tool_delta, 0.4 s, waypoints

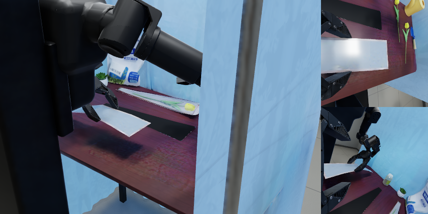R 27 574 1339, -94 26 20, 33 83 45, 108. L -192 730 1294, 55 75 -36, -62 8 -78, 90. Camera 831, 0 47 88, 100 0 0

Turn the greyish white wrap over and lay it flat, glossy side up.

L458504548495499494489
